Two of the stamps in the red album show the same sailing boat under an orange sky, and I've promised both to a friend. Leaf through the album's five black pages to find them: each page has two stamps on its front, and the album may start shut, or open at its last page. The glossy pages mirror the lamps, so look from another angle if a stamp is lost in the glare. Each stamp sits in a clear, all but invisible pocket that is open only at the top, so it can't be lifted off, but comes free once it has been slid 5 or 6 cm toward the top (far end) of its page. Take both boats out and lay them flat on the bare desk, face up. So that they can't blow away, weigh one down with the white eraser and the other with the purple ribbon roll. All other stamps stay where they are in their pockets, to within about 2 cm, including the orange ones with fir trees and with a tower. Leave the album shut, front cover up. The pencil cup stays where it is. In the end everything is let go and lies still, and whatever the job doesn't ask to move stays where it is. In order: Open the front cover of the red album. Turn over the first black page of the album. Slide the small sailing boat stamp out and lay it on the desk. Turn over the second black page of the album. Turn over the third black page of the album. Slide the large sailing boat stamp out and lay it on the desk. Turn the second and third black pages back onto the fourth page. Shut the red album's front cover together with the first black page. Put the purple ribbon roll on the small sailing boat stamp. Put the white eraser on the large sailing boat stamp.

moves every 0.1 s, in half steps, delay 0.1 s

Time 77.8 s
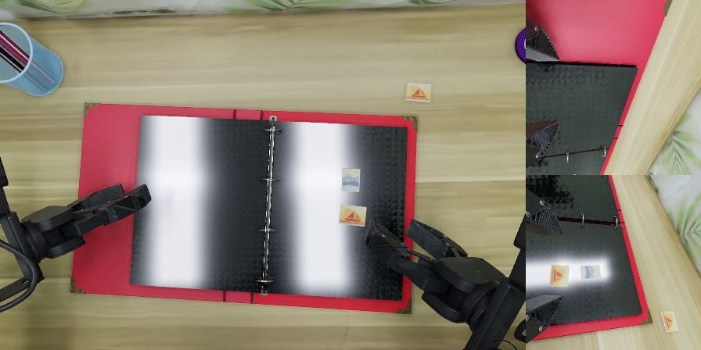C586 R537654245459578547587549494071e602592144 L442666258557571541579439496071e392602158

R505540490 L497500490501502516500
R503534490 L497500490501502514500
R504528492498500498500 L500500492501500510500
R504522494 L500500492500500508500
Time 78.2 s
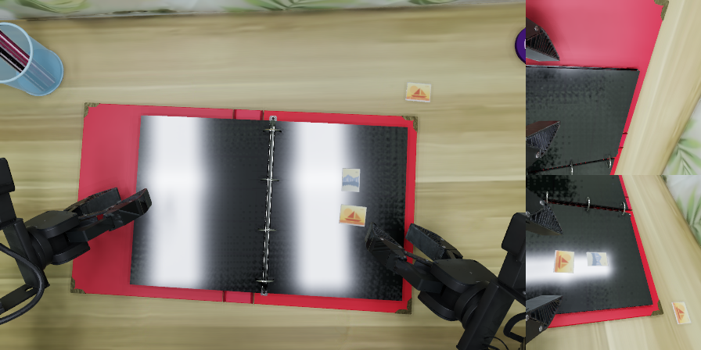C586 R538661243461580546588547494071e601593143 L441666256549577542585448496071e392601157

R502516496 L500500494500500506500
R500512498e488506493 L500500496500500506500
R500510498e490506493
R498504498 L500500494501502510500
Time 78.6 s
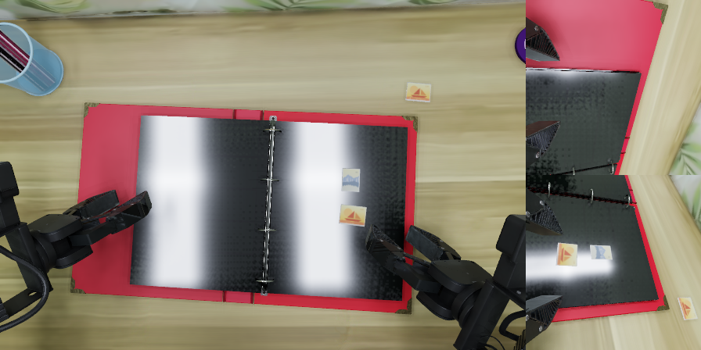C586 R539664242461580545588546494071e600593142 L441666256546578542587451496071e393602156

L495502488499502518500
L499502486501502520500
L501502488501500514500
L506500492
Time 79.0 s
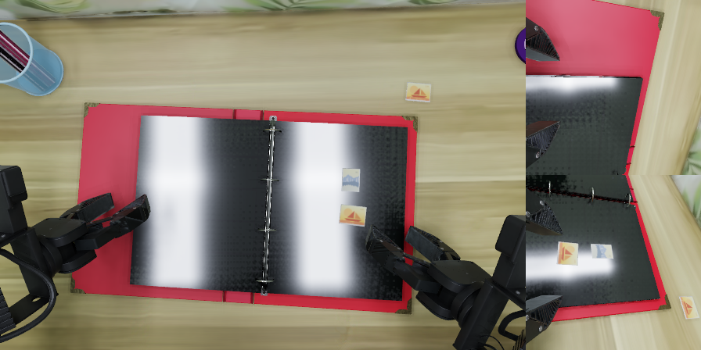C586 R539664242461580546588546494071e599594142 L440667254535583542593463495071e393602155

L504500498
hold
hold
hold
R490506505499500488485
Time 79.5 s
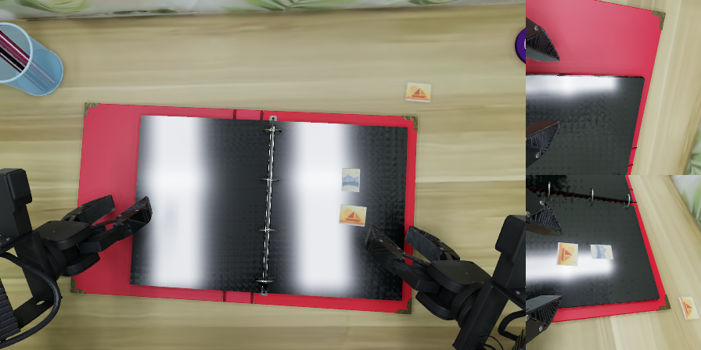C586 R539665242463581545589545493069e598596143 L440667254535583542593463495071e394602154

R481512509499500478485
R467508516501498478474
R467506518501498478482
R469506516501498476474
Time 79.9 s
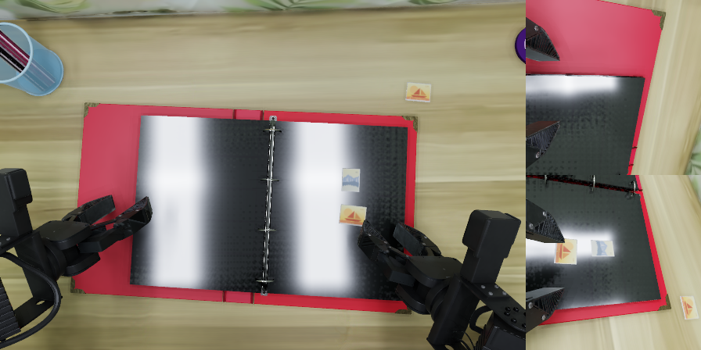C586 R535667244478587545596528493043e593602148 L440667254535583542593463495071e394602155

R469508516499498476482
R467510516499498476474
R469508518501498478482
R477504511499498488488
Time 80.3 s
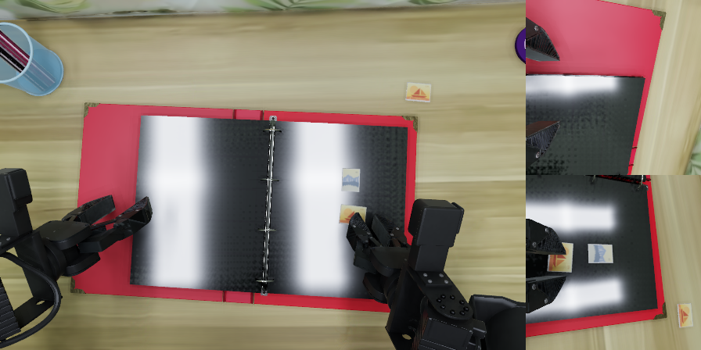C586 R530669247492590544599512493017e586610155 L440667254535583542593463495071e394602155

R483506509499498490481
R489508511499500486484
R485506509499500486491e459522516
R487504509499500490500e463518512
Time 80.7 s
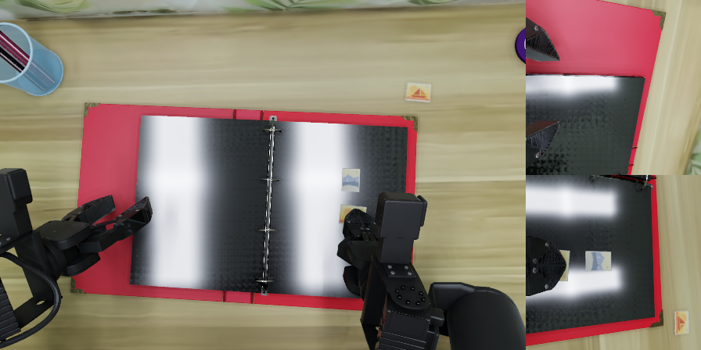C586 R528671248500590543600503493000e580614159 L440667254535583542593463495071e394602155

R490508505
R498512502
R500510500
R502508500
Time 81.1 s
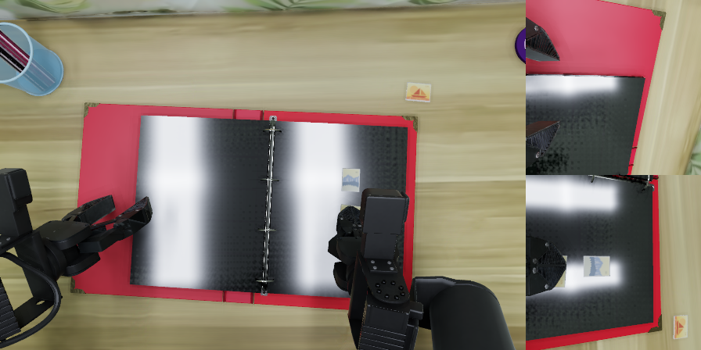C586 R527672248501590543600502493000e577615160 L440667254535583542593463495071e394602155

R502508500
R504506500
R502504498
hold
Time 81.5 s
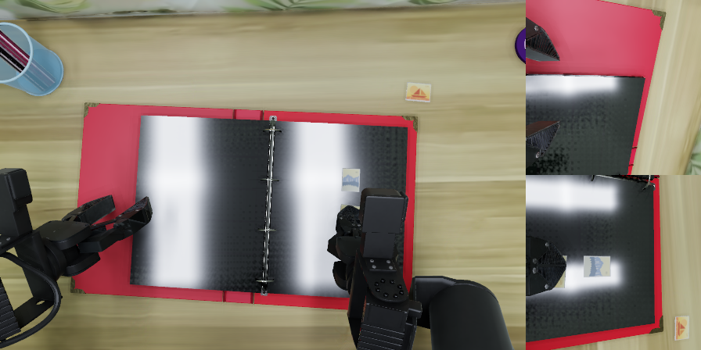C586 R527673248501590543600502493000e577615160 L440667254535583542593463495071e394602155

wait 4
R500506500
R500508500
R502506500
R502506506
R503504514
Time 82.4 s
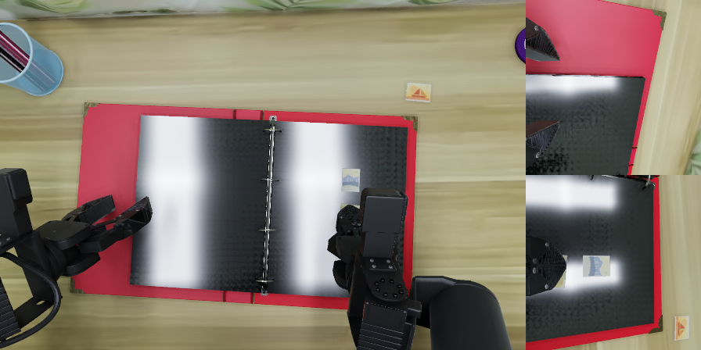C586 R527673250501590544600502493000e577616161 L440667254535583542593463495071e394602155

R503502518
R503502518
R503500520
R503500520
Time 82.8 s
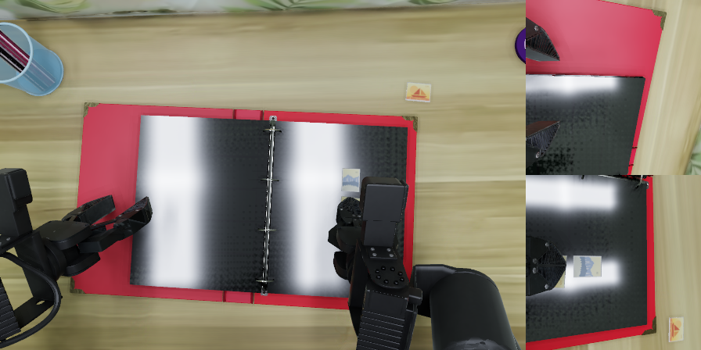C586 R527673253501590543600502493000e576616164 L440667254535583542593463495071e394602155

R503500520
R503500520
R503500522
R503500522
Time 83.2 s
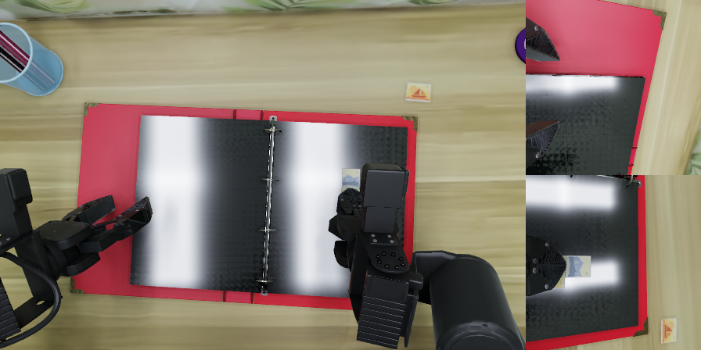C586 R527673257501590543600502494000e575617167 L440667254535583542593463495071e394602155

R503500520
R503500516
R503500514
R503500514
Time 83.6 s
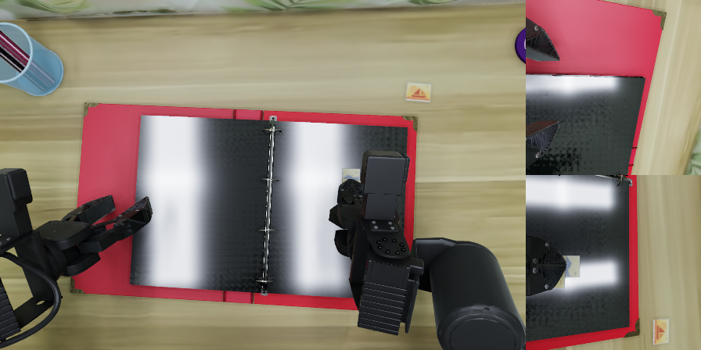C586 R528672260501590543600502494000e575618170 L440667254535583542593463495071e394602155

R503500514
R503500514
R502500508
R502500504e508498508
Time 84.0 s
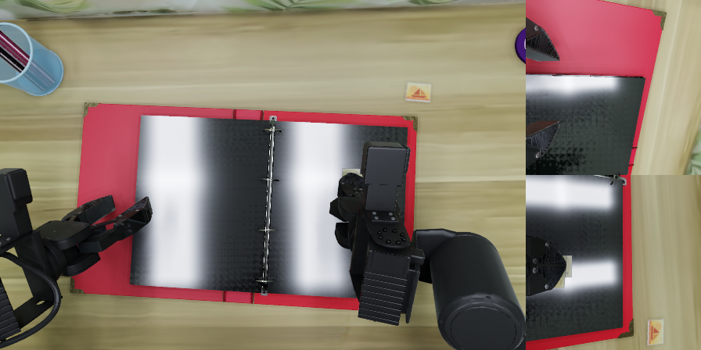C586 R528673262501590543600502493000e575618172 L440667254535583542593463495071e394602155

R500502502e508498506
R502506504
R500500500
R500500500
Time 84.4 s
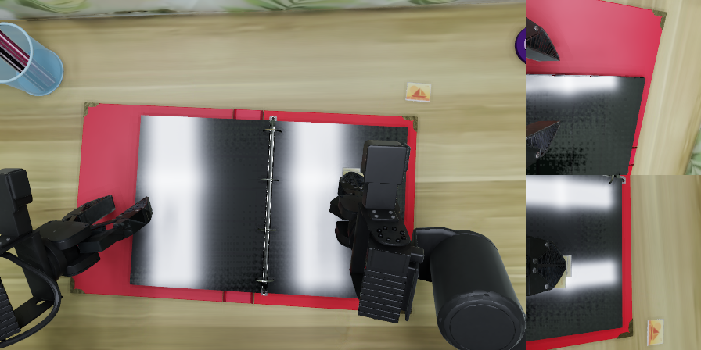C586 R528673262501590543600502493000e575618172 L440667254535583542593463495071e394602155

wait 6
R500496500
R500490500
R506490504501500514500
R510490507504500526500
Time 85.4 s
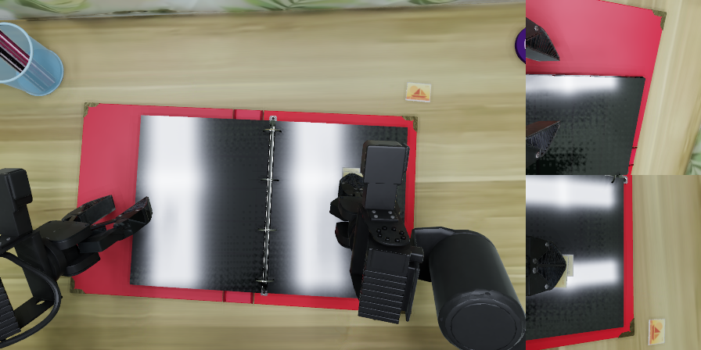C586 R527672262494590543599509494000e578616171 L440667254535583542593463495071e394602155

R526494506504502528500
R522494503504502528500
R520496503503502514500
R516496501501502512500
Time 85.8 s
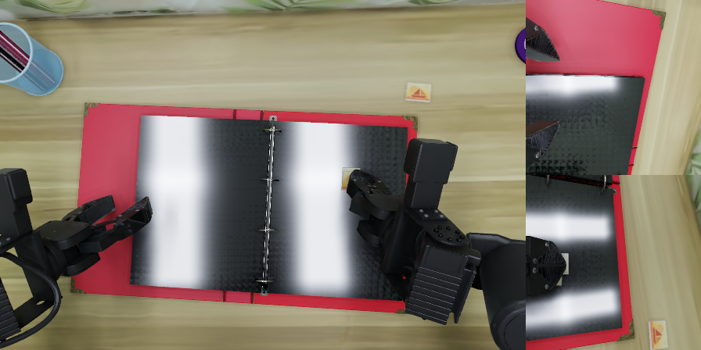C586 R531671263482588544597523494000e585613167 L440667254535583542593463495071e394602155

R508494504501500520500
R518496505503500518500
R514502503500502508500
R508506502
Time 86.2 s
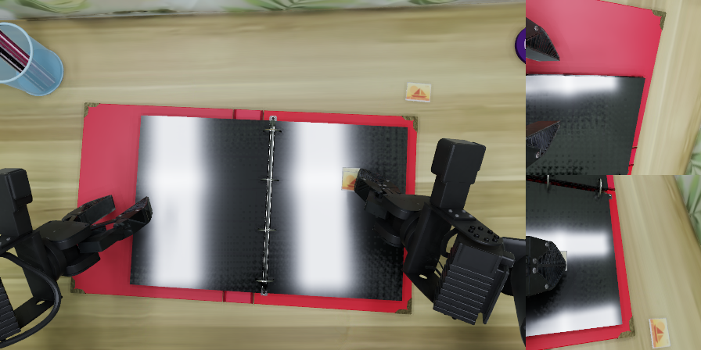C586 R532671263473585545594533494000e588611165 L440667254535583542593463495071e394602155

R500504502
R498502502
hold
hold
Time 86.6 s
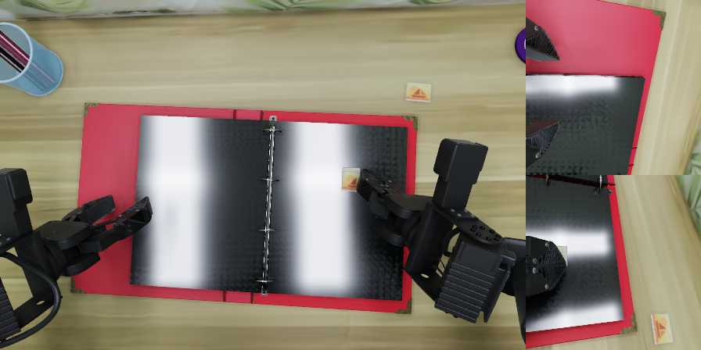C586 R532672263473585545594533494000e588611165 L440667254535583542593463495071e394602155

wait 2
R500500502
R500504502
R500506500
R500506500
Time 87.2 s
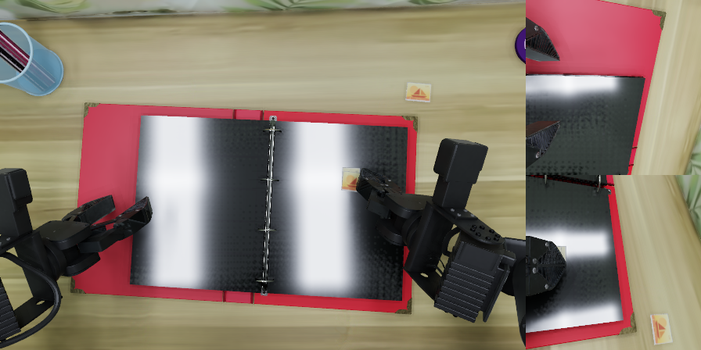C586 R532672264472585545594534494000e588612165 L440667254535583542593463495071e394602155

R492504498
R486502499
R480502497
R480500497
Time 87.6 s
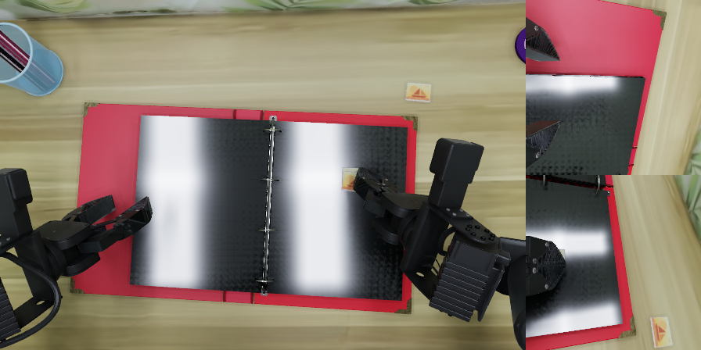C586 R530672264473585545594534493000e586612165 L440667254535583542593463495071e394602155

R480498499
R480498499
R478498501
R480502503
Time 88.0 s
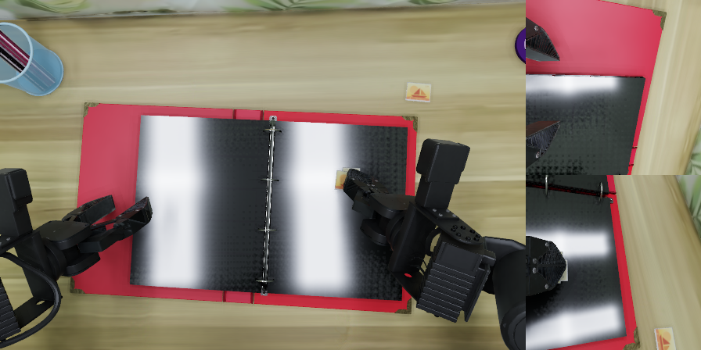C586 R526672263473585545594534493000e584613165 L440667254535583542593463495071e394602155

R480502503
R480502501
R478502499
R480502499
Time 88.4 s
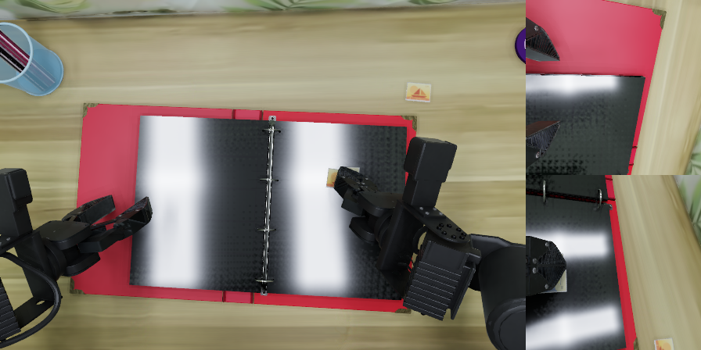C586 R522672264473585545594534494000e581615167 L440667254535583542593463495071e394602155

R482502499
R484502499
R488502499
R490502501
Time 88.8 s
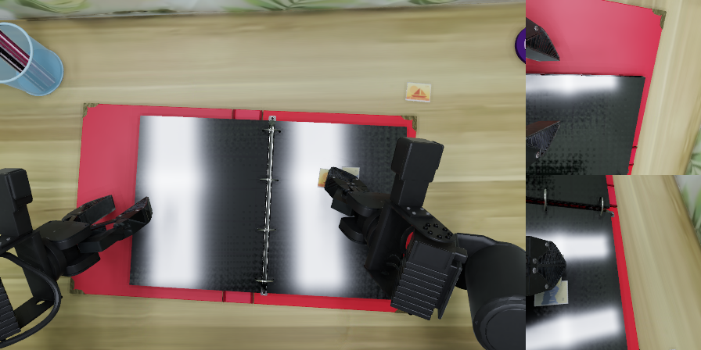C586 R519672264472585545594534494000e579616167 L440667254535583542593463495071e394602155

R488500503
R486500501
R490500501
hold
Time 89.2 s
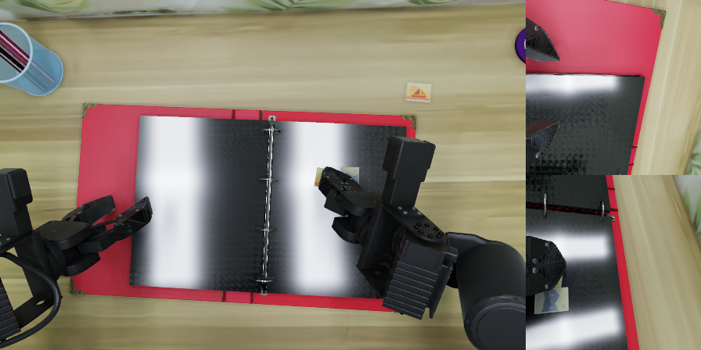C586 R517672264472585545594534494000e578616168 L440667254535583542593463495071e394602155

hold
hold
R500500500
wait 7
R501494486499500490500
R500486470499500480500
R490488465499498476500
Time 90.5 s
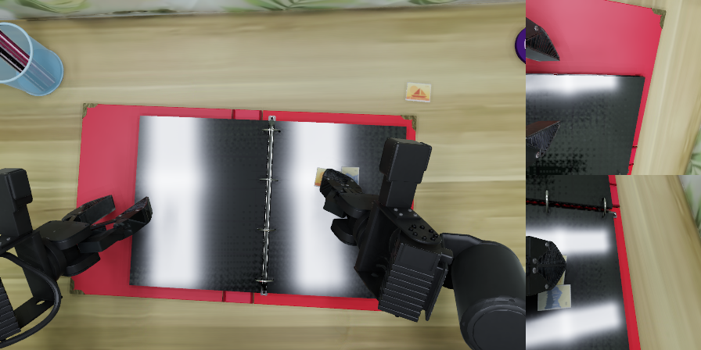C586 R519671262480587544596526493000e577617167 L440667254535583542593463495071e394602155

R488494469501498478500
R486496475501498484500
R491496485500500492500e502500504
R493498486500500492500e504500506
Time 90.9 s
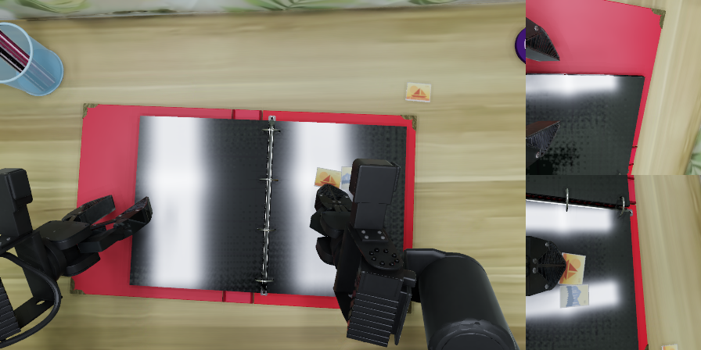C586 R517671256491590543599513493000e573618167 L440667254535583542593463495071e394602155

R497498490501498490500
R493498488500498492500
R495496490500500492500
R495496490502500492500
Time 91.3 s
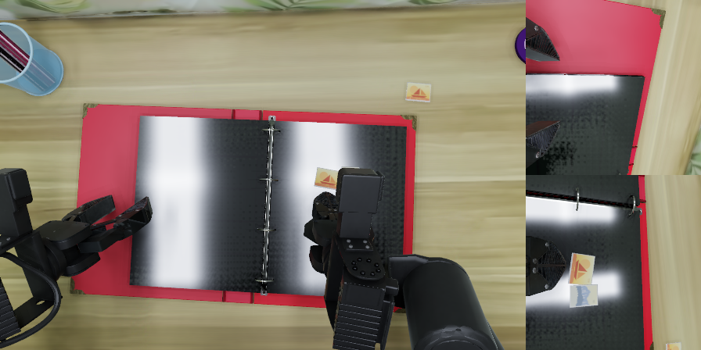C586 R517671253498590543600506494000e572618167 L440667254535583542593463495071e394602155

R493496488501500490500
R493496490
R494498496
Re508498506
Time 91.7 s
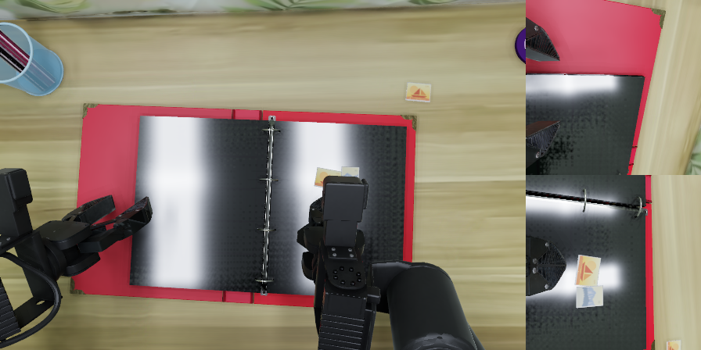C586 R516671252501590543600502494000e571619167 L440667254535583542593463495071e394602155

Re508498506
hold
hold
hold
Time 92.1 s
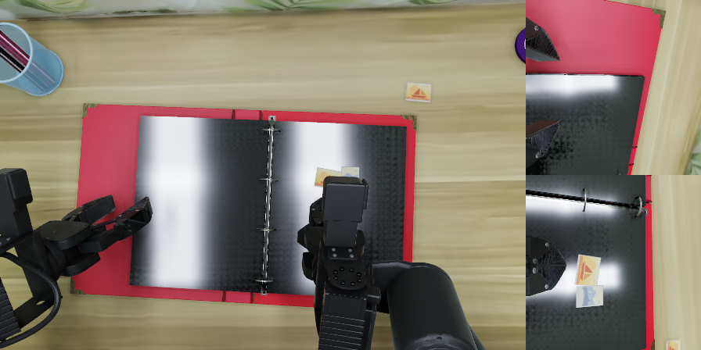C586 R516671252501590543600502494000e571619168 L440667254535583542593463495071e394602155

R503500520
R504500536
R507500542
R504500534
R504500528
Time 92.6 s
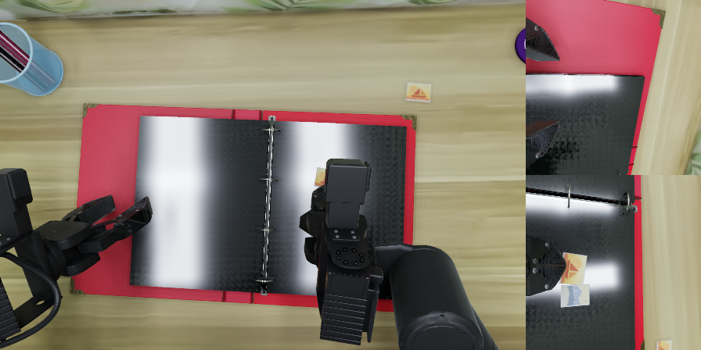C586 R518671259501590543600502494000e571619173 L440667254535583542593463495071e394602155

R501500522
R501500518
R499500512e511498519
R498504508e515496515
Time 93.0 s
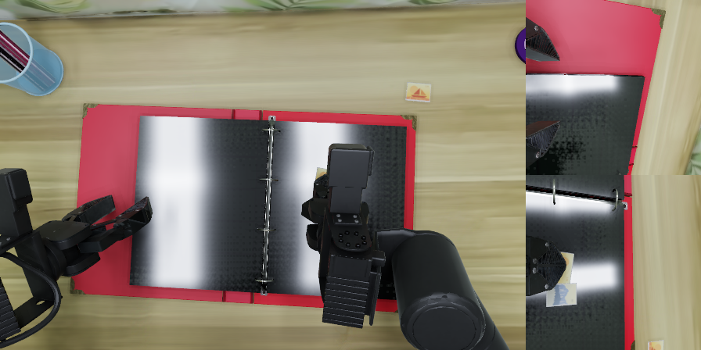C586 R518671262501590543600502493000e571619175 L440667254535583542593463495071e394602155

R502510504
R500512500
R500510500
R500508498
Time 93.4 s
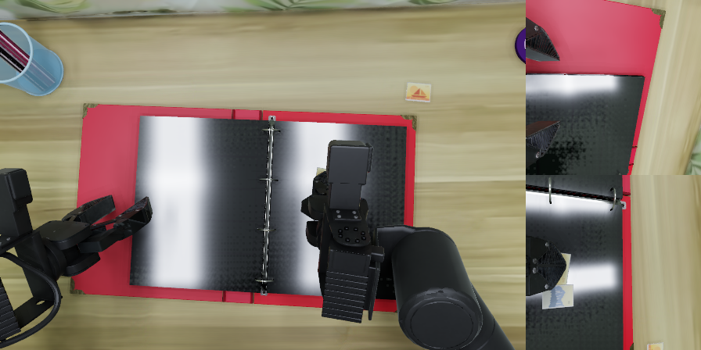C586 R518673262501590544600502494000e572619177 L440667254535583542593463495071e394602155

R500504498
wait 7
R500504500
R500504500
hold
R499502512
R498500526
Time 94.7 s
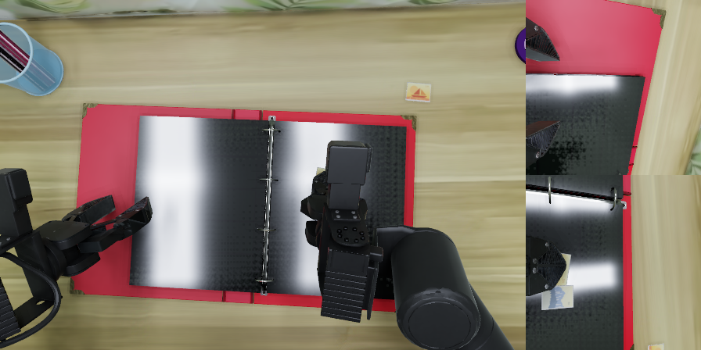C586 R518673263501590544600502494000e572619178 L440667254535583542593463495071e394602155

R496498536
R498498538
R502498538
R504496538e506494538
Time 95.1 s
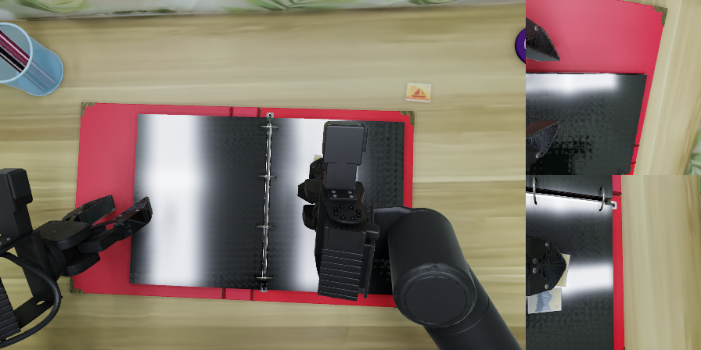C586 R517673269501590543600502494000e571619183 L440667254535583542593463495071e394602155

R504496538e508492540
R504496538
R502498538
R500498538
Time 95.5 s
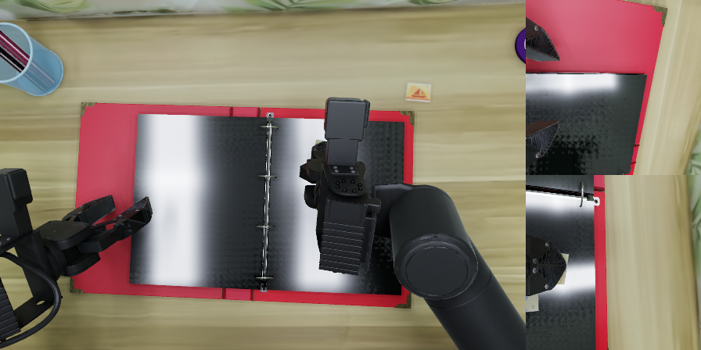C586 R517673276501590543600502494000e571618189 L440667254535583542593463495071e394602155

R501498524
R501498522
R499498522e510492525
R501498524e512490529
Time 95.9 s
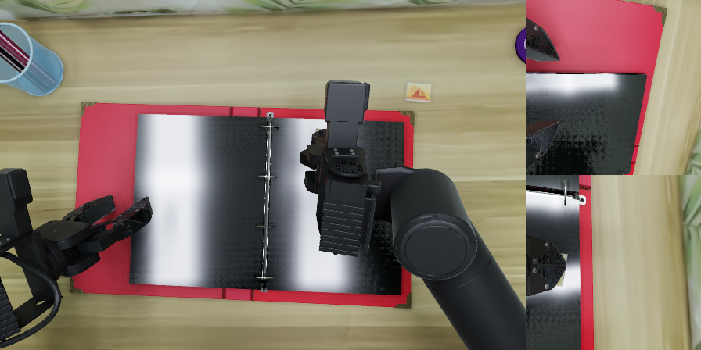C586 R518673281501590543600502493000e571617194 L440667254535583542593463495071e394602155

R503498516
R501498514
R501498514
R501500516
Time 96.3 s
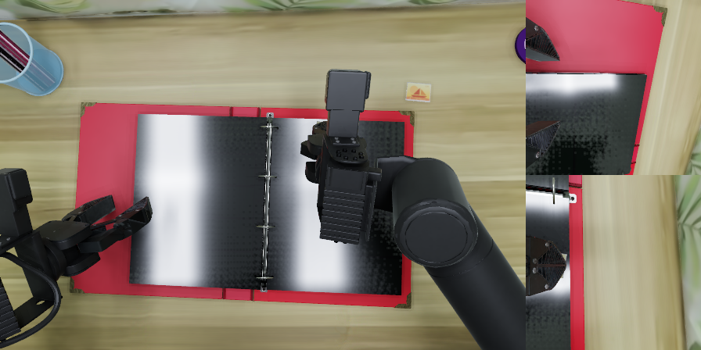C586 R518673283501590543600502494000e571616197 L440667254535583542593463495071e394602155

R499498514
R499498514
R499498510e511492517
R498498506e511492513
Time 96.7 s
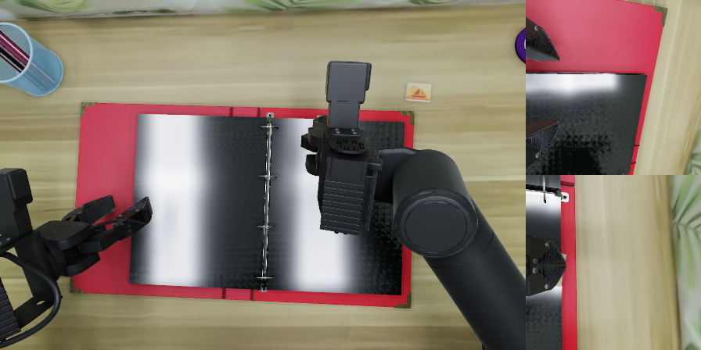C586 R518673286501590543600502493000e572615199 L440667254535583542593463495071e394602155

hold
hold
hold
R500500500
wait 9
R500502502500494500500
R498502504500486500500
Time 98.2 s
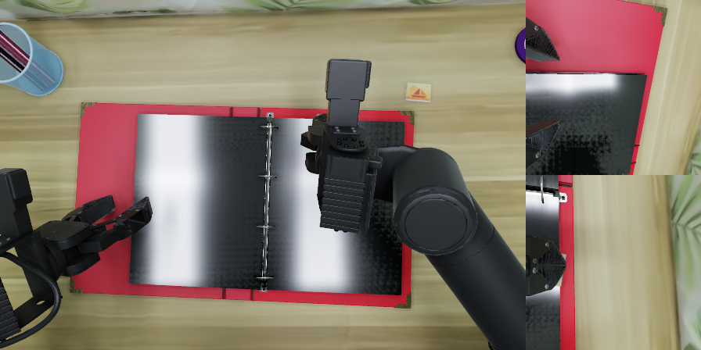C586 R518673286499590544600502496000e574614201 L440667254535583542593463495071e394602155

R498500506498484500500
R500500506498484500500
R500500508500486498500
R502500508500486498500
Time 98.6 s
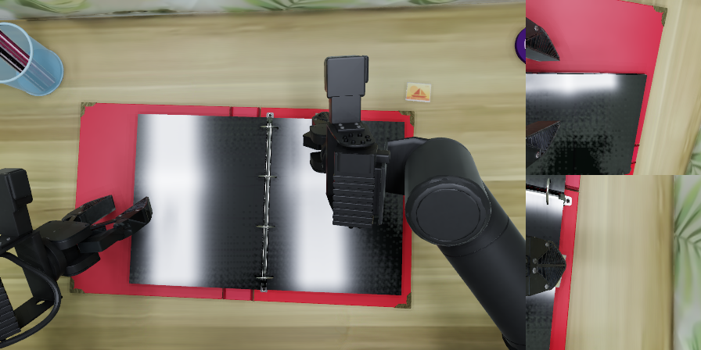C586 R517673287495590543600502507000e576613203 L440667254535583542593463495071e394602155

R500500504500492500500
hold
hold
hold
